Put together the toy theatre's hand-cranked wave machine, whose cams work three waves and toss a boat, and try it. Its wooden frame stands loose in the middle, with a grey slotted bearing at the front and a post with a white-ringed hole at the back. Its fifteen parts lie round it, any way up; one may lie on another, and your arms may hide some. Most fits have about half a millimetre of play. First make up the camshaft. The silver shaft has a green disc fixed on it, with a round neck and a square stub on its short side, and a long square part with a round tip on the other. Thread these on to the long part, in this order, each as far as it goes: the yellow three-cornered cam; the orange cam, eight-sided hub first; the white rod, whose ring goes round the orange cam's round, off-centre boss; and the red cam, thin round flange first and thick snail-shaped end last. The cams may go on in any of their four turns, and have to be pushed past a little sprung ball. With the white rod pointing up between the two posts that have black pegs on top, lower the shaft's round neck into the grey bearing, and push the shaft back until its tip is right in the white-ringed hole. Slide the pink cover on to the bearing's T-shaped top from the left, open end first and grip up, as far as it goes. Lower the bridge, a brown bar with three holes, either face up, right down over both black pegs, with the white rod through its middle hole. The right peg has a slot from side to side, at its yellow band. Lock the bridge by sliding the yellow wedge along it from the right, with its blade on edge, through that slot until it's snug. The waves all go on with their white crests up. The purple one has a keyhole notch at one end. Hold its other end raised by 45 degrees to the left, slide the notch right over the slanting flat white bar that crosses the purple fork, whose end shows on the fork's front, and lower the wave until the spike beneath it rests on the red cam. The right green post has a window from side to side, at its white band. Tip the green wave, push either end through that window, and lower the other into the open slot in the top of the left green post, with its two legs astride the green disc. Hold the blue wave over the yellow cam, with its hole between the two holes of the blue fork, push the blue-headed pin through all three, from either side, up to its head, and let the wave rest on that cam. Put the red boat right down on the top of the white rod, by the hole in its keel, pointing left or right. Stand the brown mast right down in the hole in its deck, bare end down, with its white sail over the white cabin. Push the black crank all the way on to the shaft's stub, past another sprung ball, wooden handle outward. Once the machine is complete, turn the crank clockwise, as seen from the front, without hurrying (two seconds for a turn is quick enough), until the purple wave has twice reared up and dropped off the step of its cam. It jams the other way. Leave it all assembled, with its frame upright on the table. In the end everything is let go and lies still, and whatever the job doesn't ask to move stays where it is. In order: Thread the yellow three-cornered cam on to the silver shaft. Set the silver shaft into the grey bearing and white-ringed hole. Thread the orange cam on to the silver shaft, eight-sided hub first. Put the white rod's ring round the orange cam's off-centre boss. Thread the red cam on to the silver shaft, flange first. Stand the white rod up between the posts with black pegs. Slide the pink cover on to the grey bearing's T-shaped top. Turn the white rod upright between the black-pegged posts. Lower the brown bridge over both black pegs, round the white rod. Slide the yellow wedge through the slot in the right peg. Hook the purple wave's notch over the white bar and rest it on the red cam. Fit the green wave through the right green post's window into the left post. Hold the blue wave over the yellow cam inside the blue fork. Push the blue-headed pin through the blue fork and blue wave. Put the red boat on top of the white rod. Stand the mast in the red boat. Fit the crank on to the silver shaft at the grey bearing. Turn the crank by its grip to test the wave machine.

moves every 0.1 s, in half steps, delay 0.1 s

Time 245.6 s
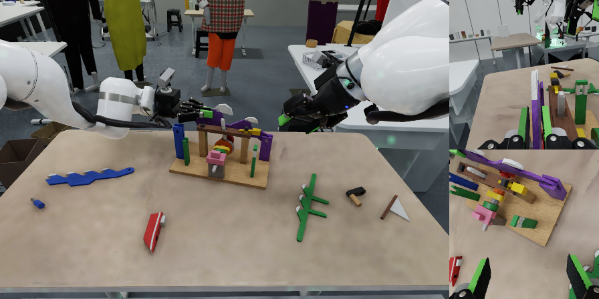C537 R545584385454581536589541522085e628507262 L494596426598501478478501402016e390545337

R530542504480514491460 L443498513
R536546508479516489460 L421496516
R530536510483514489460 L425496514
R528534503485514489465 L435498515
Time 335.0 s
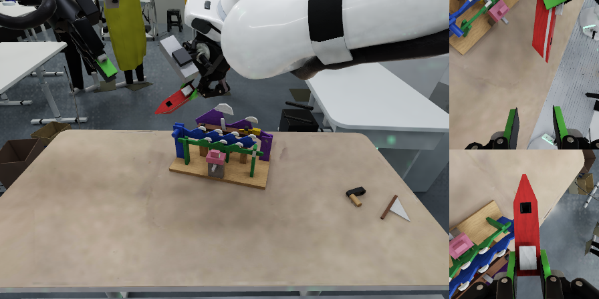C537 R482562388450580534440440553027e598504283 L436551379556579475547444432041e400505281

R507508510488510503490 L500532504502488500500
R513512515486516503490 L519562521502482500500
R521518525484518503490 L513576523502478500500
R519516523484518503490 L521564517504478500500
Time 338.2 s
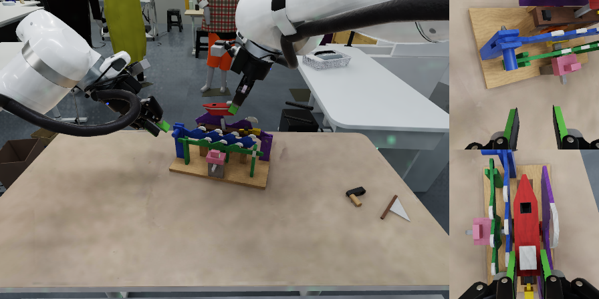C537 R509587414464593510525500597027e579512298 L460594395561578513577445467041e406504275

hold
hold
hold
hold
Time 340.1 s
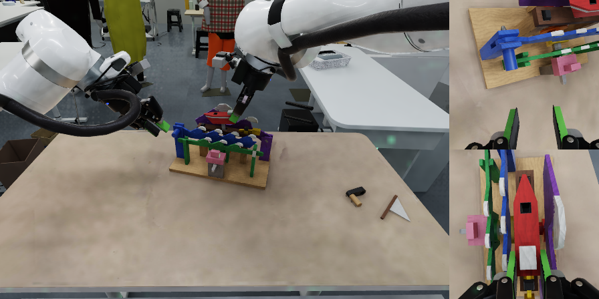C537 R509595414464593509525500597027e577513299 L460594395562578513577445467041e406504275

R502512498
R502512500
R500506500
R500506498
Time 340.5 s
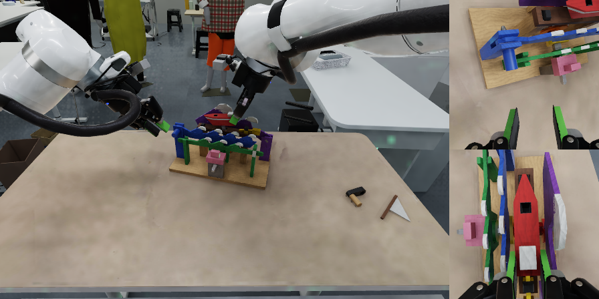C537 R510596414463593509525500597027e577513299 L460594395562578513577445467041e406504275

R500506498
R500506498
R500500500
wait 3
R500500500500500500514
R500500500500500500507
R500500500500500500507
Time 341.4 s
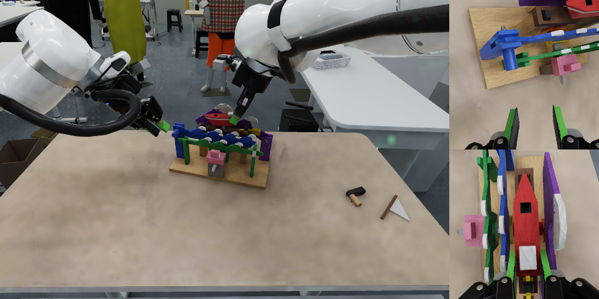C537 R510596414463593509525500597033e577513299 L460594395562578513577445467041e406504275

hold
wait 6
R510474497 L484490501504498502500
R520448495 L468480502508496502500
R543438484494510502500 L444468501514496505500
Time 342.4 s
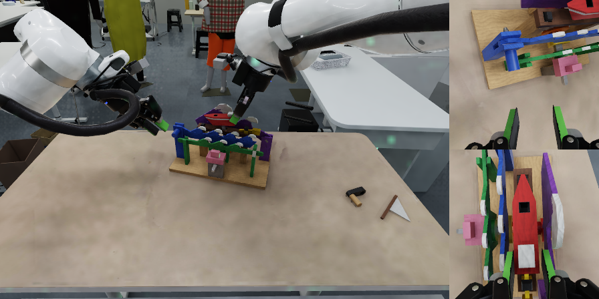C537 R511593414464593510525500597033e579512299 L458593395561578515577446467041e406504274

R557450477486518501500 L434464501516496505500
R563488473484522501493 L432462501516494505500
R558510471482526503493 L438464499514494505500
R539518478488518501495 L462476498508496502500
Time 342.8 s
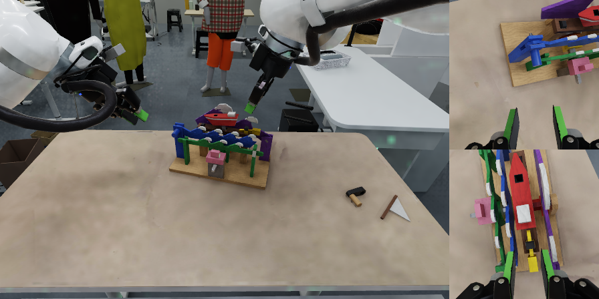C537 R522585410463593506538509592029e587509295 L445585396557578527581453464041e408504265

R541516480488518501500 L470482500506498502500
R549516476484526501500 L470484502508498502500
R543516480488518501500 L472486503506498502500
R541512480488518501500 L490494495
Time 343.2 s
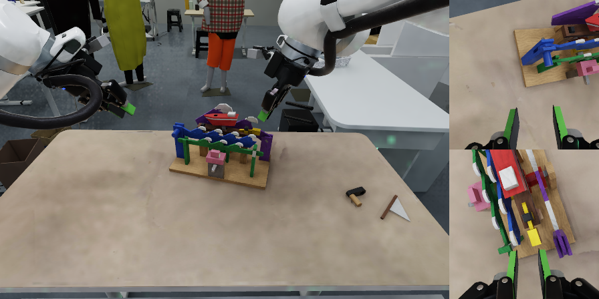C537 R532589406463593502552519583026e592507293 L437581397554577533583457463041e409504260

R543516476484526501500 L504502498
R541518480488516501500
R543512478488516501500
R545516476484526499500
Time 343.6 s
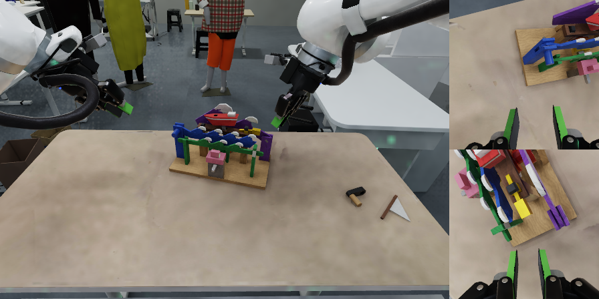C537 R540592403463593499564526573026e597506291 L437581396554577533583457463041e409504259

R539518480488518499500
R541512480488516501500
R545514476484524501500
R541518480488518499500
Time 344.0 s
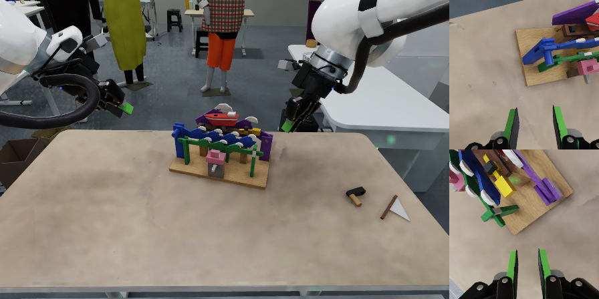C537 R549595399463593495574533558026e601505289 L437581396554577533583457463041e409504260

R541514480488518499500
R543516476484524497500
R539516482488516499500
R541512480488518501500
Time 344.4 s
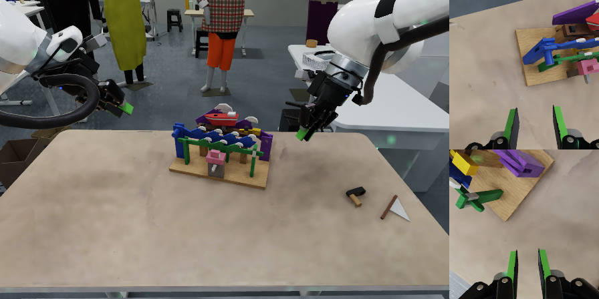C537 R560600395463592491583537541026e604505288 L437581396554577533583457463041e409504260

R545514474482526499500
R541518480486516497500
R539514480488516499500
R543514476484524497500
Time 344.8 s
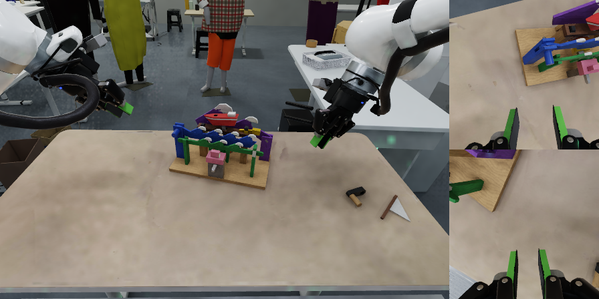C537 R568602391462592488589540524026e607505287 L437581396554577533583457463041e409504260

R541514480488518497500
R541512480488518499500
R541516476482524495500
R541518480488516497500
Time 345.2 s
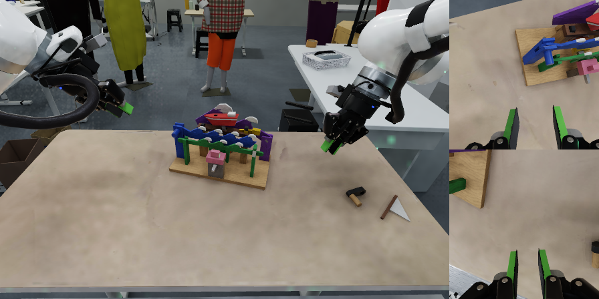C537 R576605387462591485592539507026e609504286 L437581396554577533583457463041e409504260

R541514482488516497500
R543516476484524495500
R541516480488516497500
R541514482488516497500
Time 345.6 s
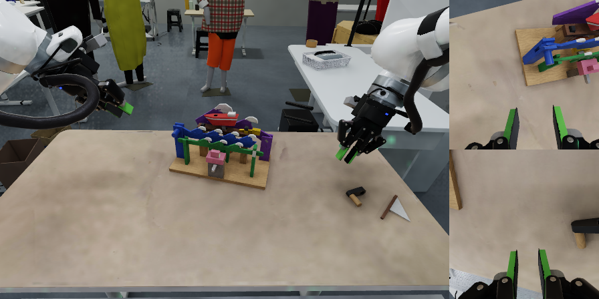C537 R588609383462591481592536488026e611505286 L437581396554577533583457463041e409504260

R541516478482524495500
R539516482486518495500
R541516482488518497500
R543516478484524493500
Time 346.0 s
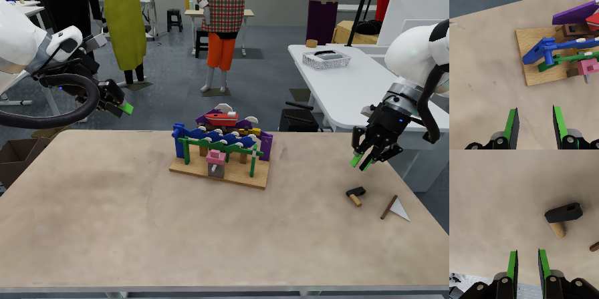C537 R595612380462590478591532473026e611505286 L437581396554577533583457463041e409504260

R541516482488516495500
R539514482488516497500
R543518478482522493500
R541516482486516495500
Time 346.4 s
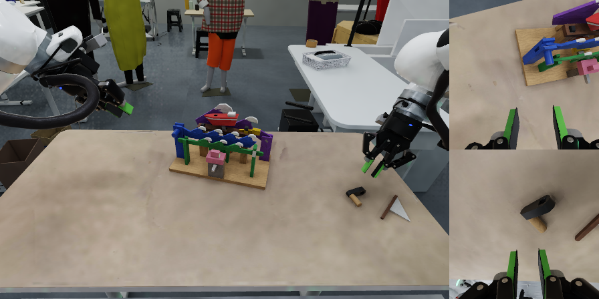C537 R604615376462589474587524456026e611505287 L437581396554577533583457463041e409504260

R539512484488516495500
R541514482484522493500
R541516482488516495500
R535512486490514495500
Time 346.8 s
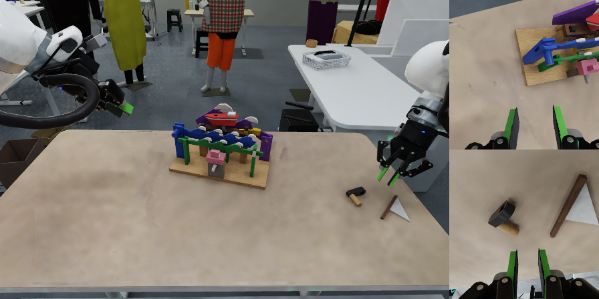C537 R614618372463588471580515442026e610505290 L437581396554577533583457463041e409504260

R525508489488516495500
R533514484488514495500
R527510489492512498500
R508512492494508498500
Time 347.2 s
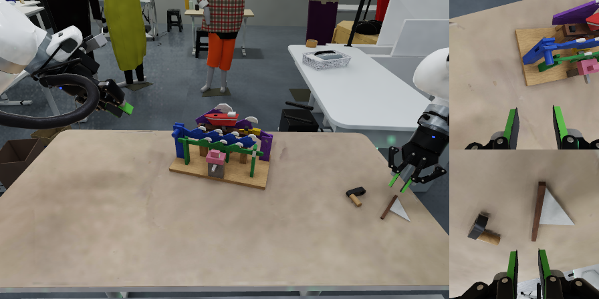C537 R620621369463587468574507433026e608506293 L437581396554577533583457463041e409504260

R500514492496504500500
R496518492498502500500
R498516494498504500500
R498514494
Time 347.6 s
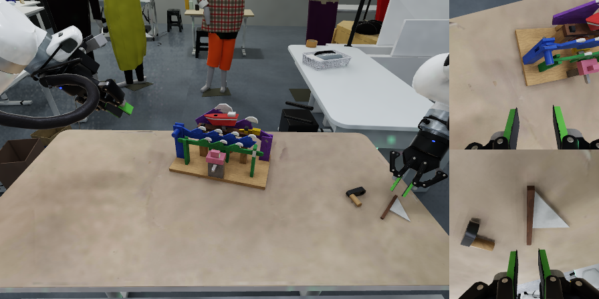C537 R621623367463587467572504431026e607506294 L437581396554577533583457463041e409504260

R498514494
R498514496500502500500
R498510498
R498504500
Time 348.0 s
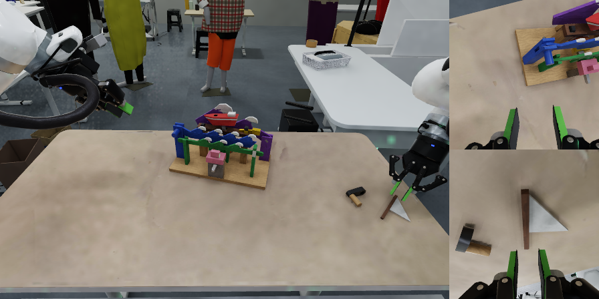C537 R621626366463587467571503429026e607507295 L437581396554577533583457463041e409504260

hold
hold
R490516495
R484528491500502502500
R485530489
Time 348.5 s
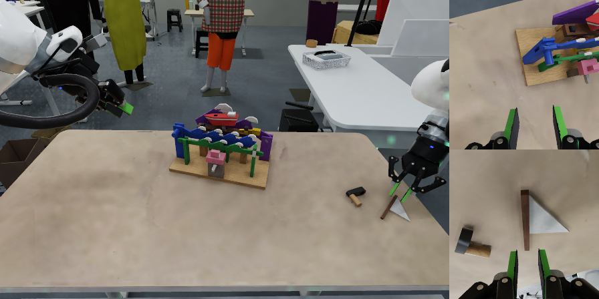C537 R620628365462586467570503429026e607507295 L437581396554577533583457463041e409504260

R488524493
R490516495
R490518493
R492516496
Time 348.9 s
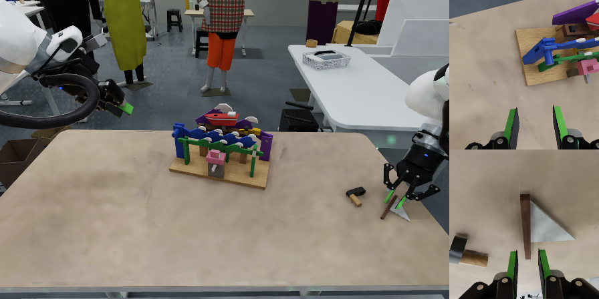C537 R618632364462586467570503429026e606507296 L437581396554577533583457463041e409504260

R492514496
R494512498
R494512496
R494512498
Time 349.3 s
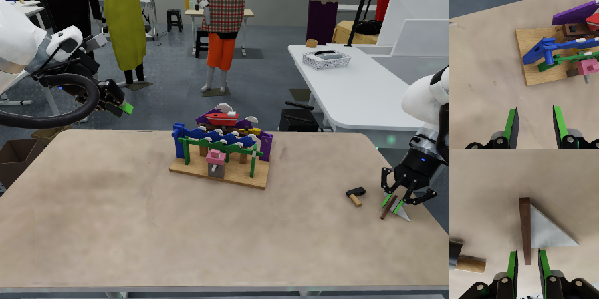C537 R617635363462586467570503429026e605507296 L437581396554577533583457463041e409504260

R494508498
R496504500
R498502502502500502474
R498502502502500502474
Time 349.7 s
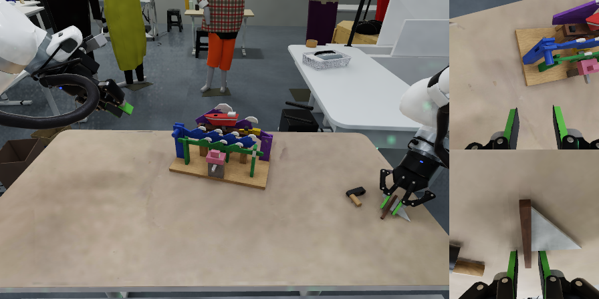C537 R617635363462586467570504429023e605507297 L437581396554577533583457463041e409504260

R500502500500500502477
R500502498500500500487
R500500500500500500493
R500500500500500500493
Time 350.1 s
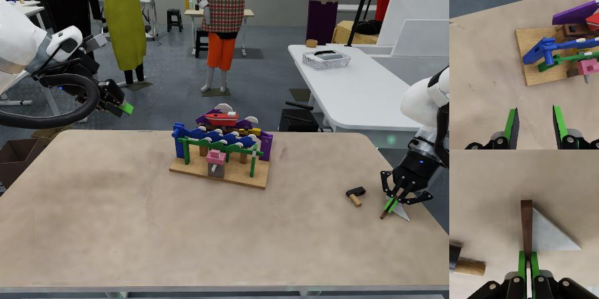C537 R617636363461586467570504429007e606507296 L437581396554577533583457463041e409504260

R500500500500500500493
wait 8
R498470500
R498440500
R463420514516496497493
R431426526530494492493
R415454526531494490493
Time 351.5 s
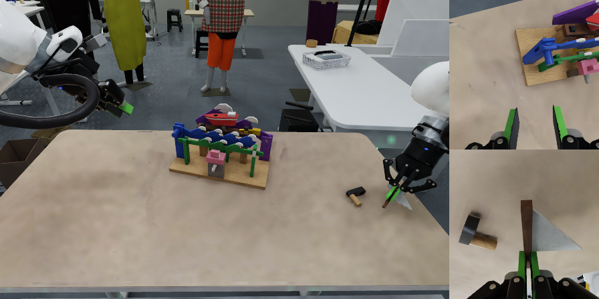C537 R612624366463589473572509431007e614505286 L437581396554577533583457463041e409504260

R433472521523494489493
R449480525520496491493
R461480518514498495493
R459478510514498495493
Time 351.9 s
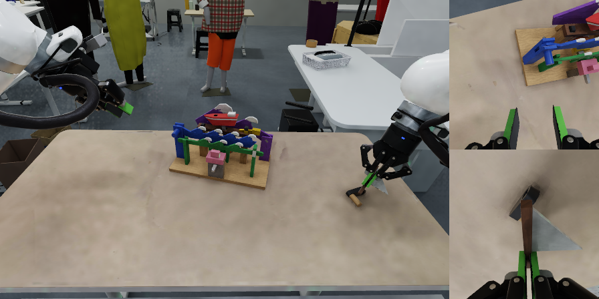C537 R598618371470594488575516436007e623505272 L437581396554577533583457463041e409504260

R457476520518496493493
R435468527525494489493
R459480514514496493493
R465480514514498493493
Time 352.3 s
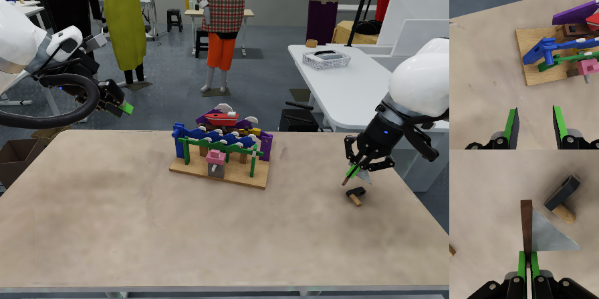C537 R586613375475597500579520442007e624505267 L437581396554577533583457463041e409504260

R455474522516496491493
R435468525523496489493
R459480514514498493493
R467480516514498493493
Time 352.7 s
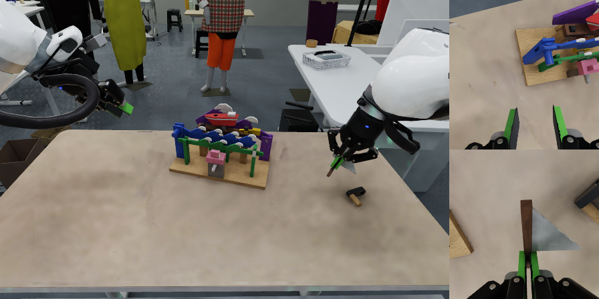C537 R576609379480597511582523447007e623505266 L437581396554577533583457463041e409504260

R457472520516496491493
R435466525521494487493
R459480516514496491493e474494499
R465482520514498491493e472494501
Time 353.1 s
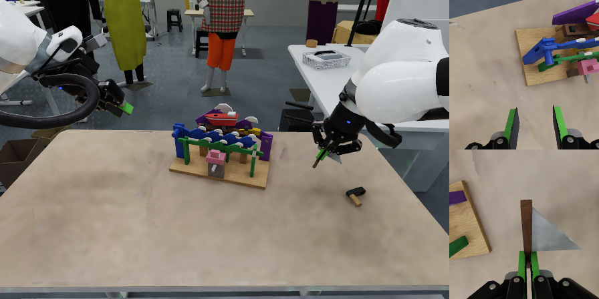C537 R567604382485597521585523453007e620505265 L437581396554577533583457463041e409504260

R457474526517498489493
R437468527521496487493
R459480520512498491493
R467480520512498491493
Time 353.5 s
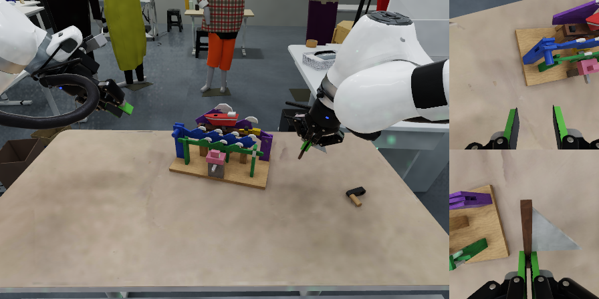C537 R556600387491595531588522458007e615504267 L437581396554577533583457463041e409504260

R457472526517496489493
R434466529521496485493
R459482520513498489493
R467478524515500489493
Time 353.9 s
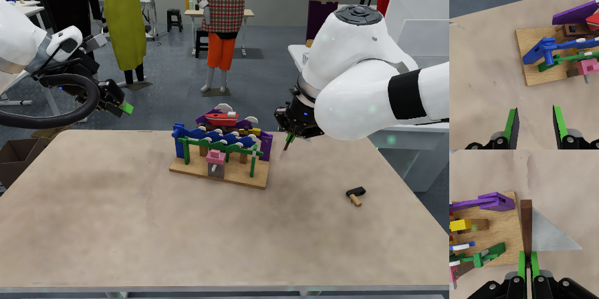C537 R545595391498591542591519464007e609503269 L437581396554577533583457463041e409504260

R459470526517498489493
R437466527521496485493
R459480520513498489493
R465476522513500489493
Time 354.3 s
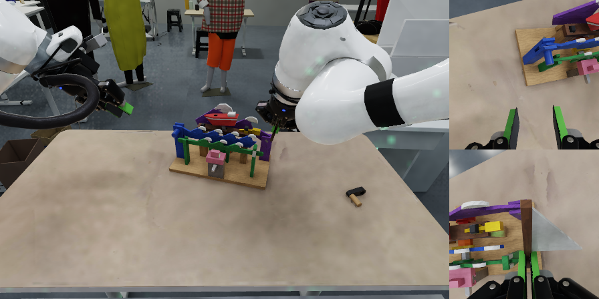C537 R535590395504585552594515469007e603503273 L437581396554577533583457463041e409504260

R457470524515498487493
R436466529519498483493
R459478522513500489493
R463476524515500489493
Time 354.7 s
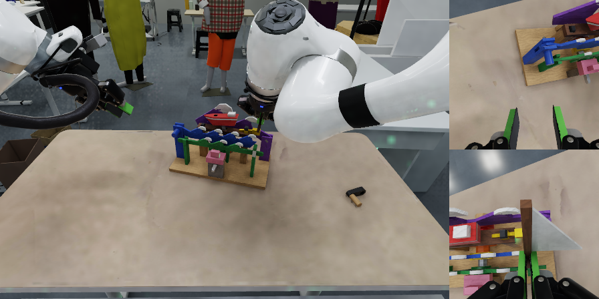C537 R526586399509580559596510472007e598503277 L437581396554577533583457463041e409504260

R455470524517498487493
R434468529519500483493
R457478522513500489493
R463476526513500489493
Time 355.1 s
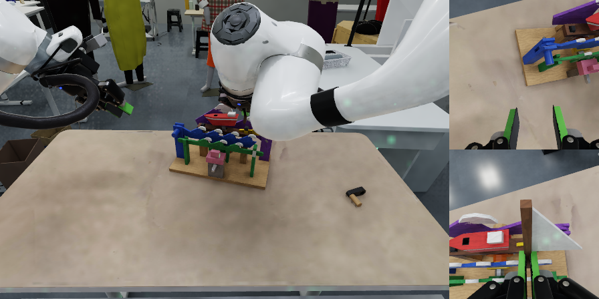C537 R515582404516572568597503475007e591505284 L437581396554577533583457463041e409504260

R455474528515498487493
R434472533519500483493
R453482526513502489493
R463486528513502489493
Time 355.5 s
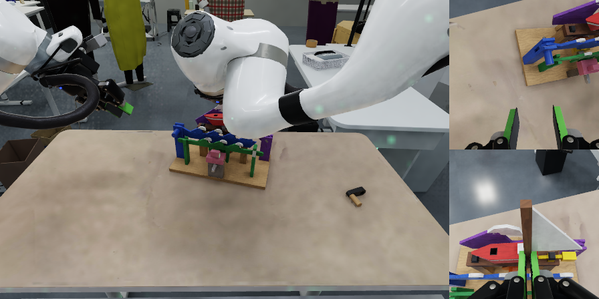C537 R505578409521563575597495476007e583508290 L437581396554577533583457463041e409504260

R460486530513500487493
R450490530515500487493
R461492526512502491493
R479486521510500493493
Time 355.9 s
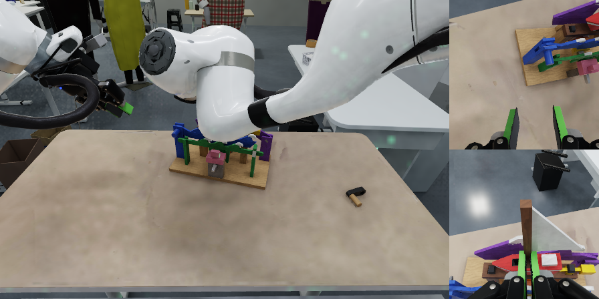C537 R497578413525556579597489477007e576512296 L437581396554577533583457463041e409504260

R487498511506500494493
R492510508
R498510508
R498504508504502500493
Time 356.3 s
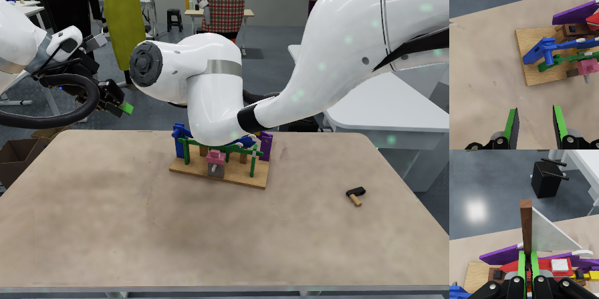C537 R495580416527552581596486477007e573514298 L437581396554577533583457463041e409504260

R496504506
R496508506504502498493
R498506506
R498500506
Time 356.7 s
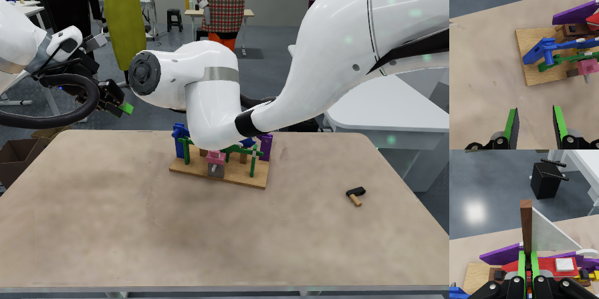C537 R494583416528551581596485476007e571515299 L437581396554577533583457463041e409504260

R500494504
R502492504
R500492502
R500492502
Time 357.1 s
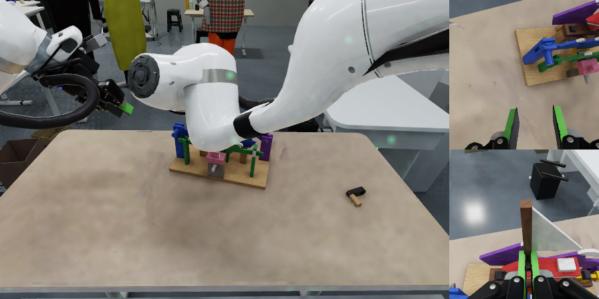C537 R494583416528551581596486476007e571516300 L437581396554577533583457463041e409504260

R502496502
R502498500
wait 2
R500502500
R502506500
R502510500
